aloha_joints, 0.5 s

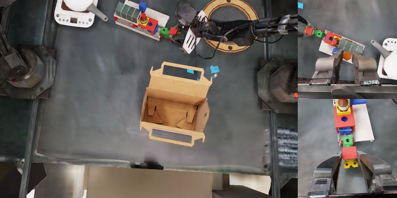R joints -22 9 43 0 -10 4, 169 -54 62, 28 68 -68, 91 -42 -4, 27. L joints 40 18 -16 -13 93 -53, 228 111 199, -25 -8 -97, -3 100 -7, 15. Camera -259 20 928, 20 0 -98, 6 -100 1
[0.703, 0.317, -0.281, -0.233, 1.620, -0.917, 0.22, -0.380, 0.150, 0.758, -0.007, -0.181, 0.074, 0.39]

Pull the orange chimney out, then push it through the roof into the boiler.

[0.703, 0.317, -0.281, -0.233, 1.620, -0.917, 0.00, -0.378, 0.147, 0.755, -0.015, -0.183, 0.078, 0.00]
